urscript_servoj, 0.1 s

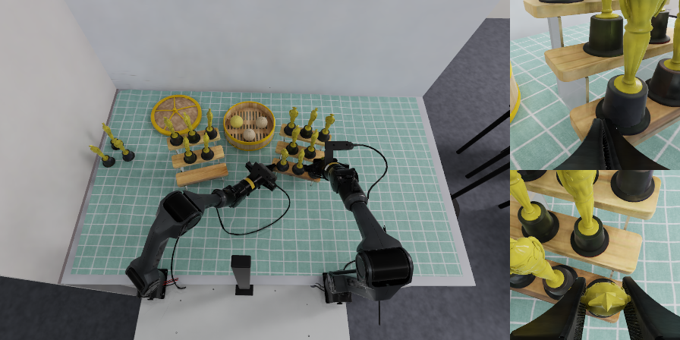R joints 5 82 -53 0 23 3, 386 -257 171, 68 3 -73, 5 -100 0, 28. L joints -45 127 -67 0 -39 0, 414 -98 70, 69 -68 -26, -70 -71 0, 0. Camera -89 -18 1022, 46 -1 -89, 2 -100 2
servoj([0.0914, 1.4338, -0.9205, 0.0058, 0.4010, 0.0497]) # right
rq_move(185) # right
servoj([-0.7936, 2.2193, -1.1781, 0.0056, -0.6812, 0.0000]) # left
rq_move(255) # left

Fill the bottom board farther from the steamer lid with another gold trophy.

servoj([0.0923, 1.4380, -0.9002, 0.0077, 0.3731, 0.0522]) # right
rq_move(201) # right
servoj([-0.7931, 2.2445, -1.1592, 0.0017, -0.6472, 0.0019]) # left
